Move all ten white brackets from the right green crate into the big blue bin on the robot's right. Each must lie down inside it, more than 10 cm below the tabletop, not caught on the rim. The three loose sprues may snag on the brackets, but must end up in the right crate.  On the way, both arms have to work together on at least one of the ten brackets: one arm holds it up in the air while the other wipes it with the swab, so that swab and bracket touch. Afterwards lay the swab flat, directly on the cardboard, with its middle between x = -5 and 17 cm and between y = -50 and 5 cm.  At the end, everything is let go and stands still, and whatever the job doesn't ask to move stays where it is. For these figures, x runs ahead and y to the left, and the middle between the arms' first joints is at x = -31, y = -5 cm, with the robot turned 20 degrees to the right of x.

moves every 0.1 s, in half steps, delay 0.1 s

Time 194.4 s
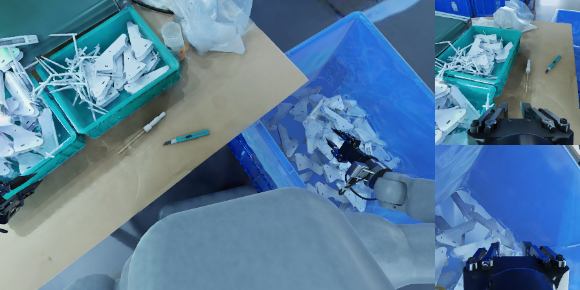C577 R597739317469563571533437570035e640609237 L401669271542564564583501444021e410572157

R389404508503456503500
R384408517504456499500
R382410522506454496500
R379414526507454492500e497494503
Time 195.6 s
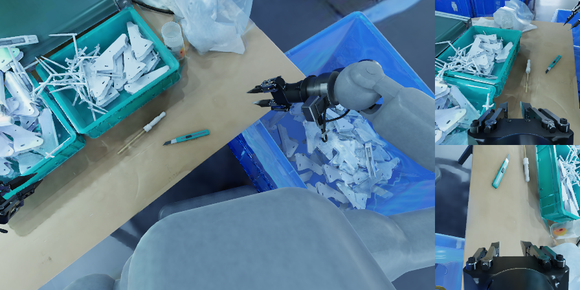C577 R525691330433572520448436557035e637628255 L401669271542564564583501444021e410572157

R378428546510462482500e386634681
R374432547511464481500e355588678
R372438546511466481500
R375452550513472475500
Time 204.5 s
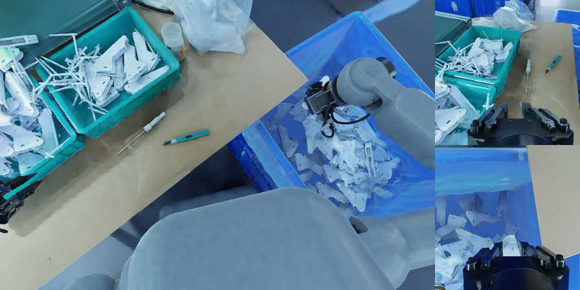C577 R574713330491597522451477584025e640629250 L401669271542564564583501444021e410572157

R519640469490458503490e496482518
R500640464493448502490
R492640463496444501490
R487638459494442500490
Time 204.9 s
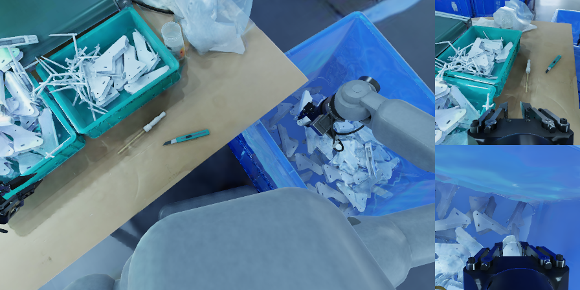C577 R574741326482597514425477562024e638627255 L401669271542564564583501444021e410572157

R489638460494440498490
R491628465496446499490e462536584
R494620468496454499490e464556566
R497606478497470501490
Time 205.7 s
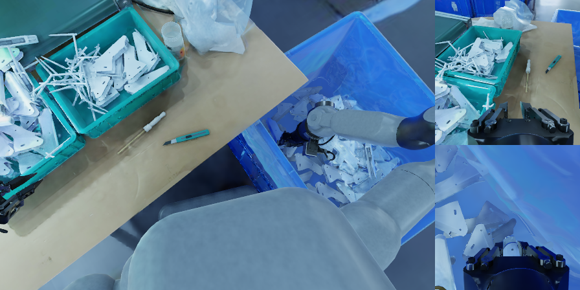C577 R568784317476597499404476513024e624637284 L401669271542564564583501444021e410572157

R509530499e495522502
R506516500e499516496
R503506499
hold
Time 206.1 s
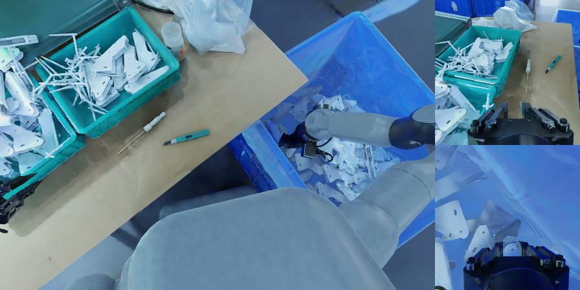C577 R568789317477597499404477513024e622640286 L401669271542564564583501444021e410572157

R504502499
R504502499
R504502499
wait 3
R501500498500500500516
R500500500500500500516
R500498500500500500512
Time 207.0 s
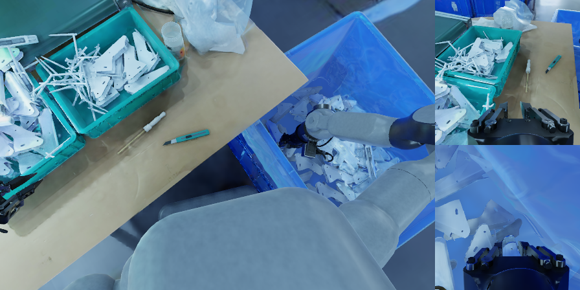C577 R569789317477597499403477513030e622640285 L401669271542564564583501444021e410572157

hold
R500486500
R502472501
R502446501
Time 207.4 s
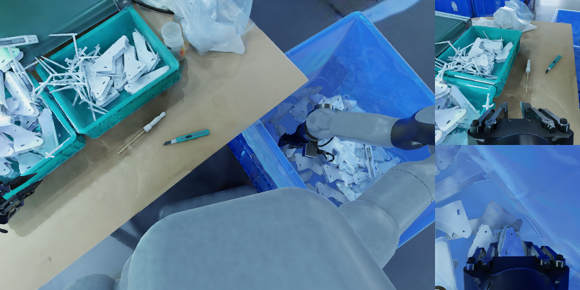C577 R570787317477597499403478513038e623639284 L401669271542564564583501444021e410572157

R502424501501500503500
R485394501504506512500
R472374501509510518500
R462362500509512522500e557470380
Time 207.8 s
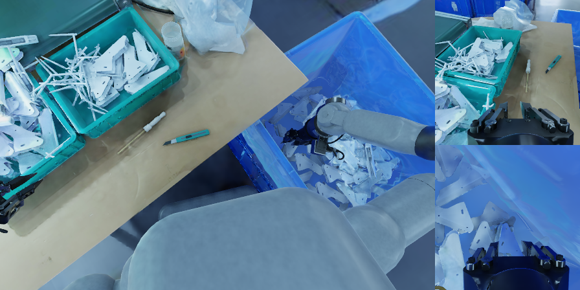C577 R571770317473596502405474516038e631632272 L401669271542564564583501444021e410572157

R455358497509514524500e545478378
R457358496510514525500
R458360494511512523500
R449362501510512520500
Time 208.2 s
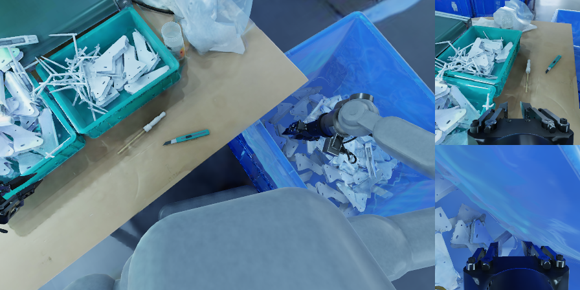C577 R564741316459590512413457524038e640626248 L401669271542564564583501444021e410572157

R437362510512510521500
R423372520512506519500
R417382526511504517500
R403394534510500514500
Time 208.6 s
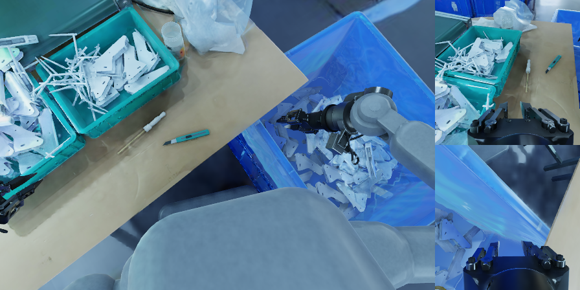C577 R552714319448583521422444527038e642625237 L401669271542564564583501444021e410572157

R395404540509498510500e494504566
R385418545508496507500e487508597
R382432546507496505500
R380442553508494503500
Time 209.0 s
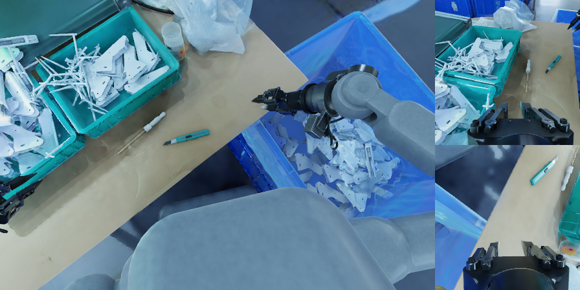C577 R533697327443578526426437524038e640626247 L401669271542564564583501444021e410572157

R380446560508492501500
R377454561506492500500
R378456564506492500500e419532630
R378460564506494500500e409538621
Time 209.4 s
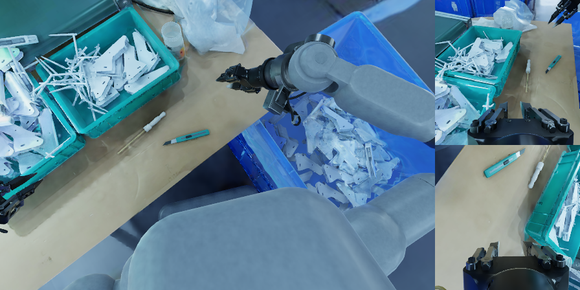C577 R504685340441576526425436516038e627630278 L401669271542564564583501444021e410572157

R376464563505496504500
R375468560505496504500
R376468565504498506500
R372478557504502512500e394534567
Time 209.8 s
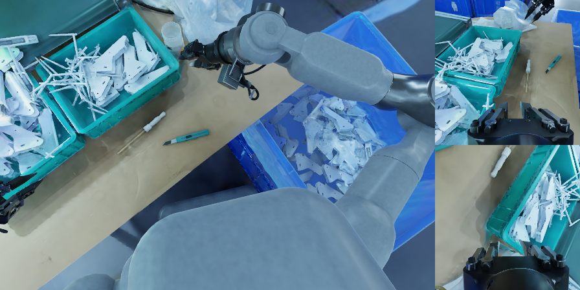C577 R481679350439574527425434511038e610635299 L401669271542564564583501444021e410572157

R371488555503508516500e397548553
R383526525497518533500
R400548508495528545500
R427574491492522535500
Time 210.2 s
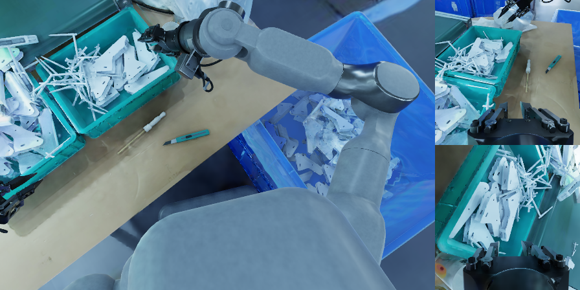C577 R453678362428560536442420516038e590646309 L401669271542564564583501444021e410572157

R428564488495514528500
R445550506497510516500
R454544511495506507500e456544498
R469522517e466528499
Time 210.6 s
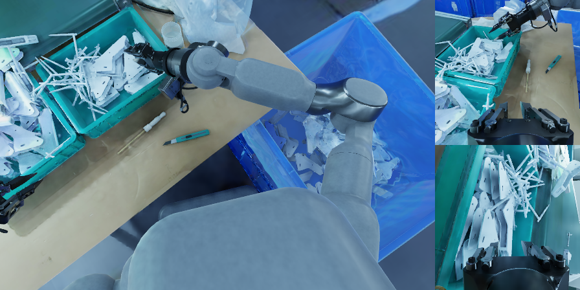C577 R439690361422548541458412523038e584660307 L401669271542564564583501444021e410572157

R482518511
R493504508
R496502501
hold
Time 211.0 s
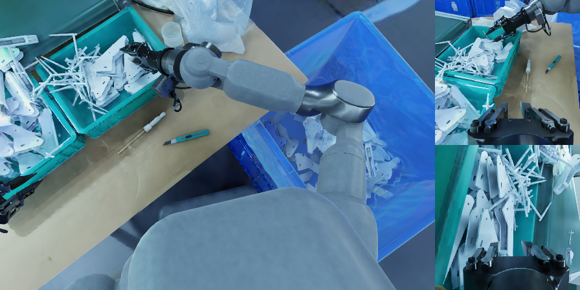C577 R436692363423547542460412525038e579663307 L401669271542564564583501444021e410572157

hold
R489504502500498500482
R479510505500498500482
R471516511502500501488
